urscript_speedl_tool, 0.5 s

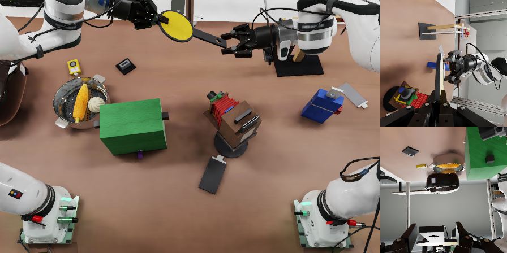R 125 732 662, -97 26 1, -1 -1 -100, 61. L -81 637 672, 91 42 -1, 42 -91 0, 7. Camera 1105, 1 91 42, 100 -1 0

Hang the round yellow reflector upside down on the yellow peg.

speedl(in_tool([0.000, 0.000, 0.000, 0.00, 0.00, 0.00]), a=5) # right
rq_move(255) # right
speedl(in_tool([-0.001, 0.000, -0.001, 0.00, 0.00, 0.00]), a=5) # left
rq_move(255) # left
